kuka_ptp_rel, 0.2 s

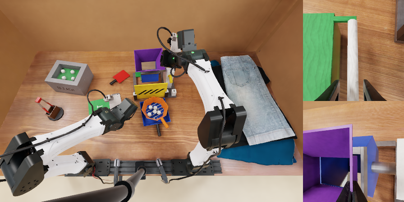R joints 11 101 93 -39 -22 15, 455 -103 256, 57 48 -67, 22 -87 -44, 2. L joints -48 77 45 -37 -33 -54, 258 115 108, 61 17 -78, 25 -97 -1, 26. Camera -48 -50 805, 46 0 -89, 0 -100 0

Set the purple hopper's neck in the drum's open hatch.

R: PTP_REL {A1 -0.13, A2 0.18, A3 -0.92, A4 1.09, A5 -0.09, A6 -0.11}
R: GRIP(0.0)
L: GRIP(26.9)
